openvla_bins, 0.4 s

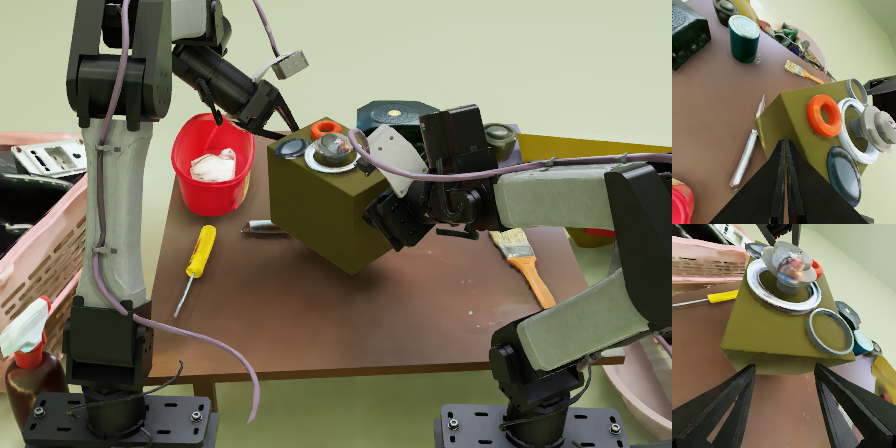R 66 -28 1117, -44 1 90, 68 -65 34, 60. L -58 -122 1220, 77 55 33, 30 14 -94, 1. Camera 766, 0 -82 -57

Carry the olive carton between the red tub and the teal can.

131 125 131 126 128 127 169 127 126 129 130 126 127 4
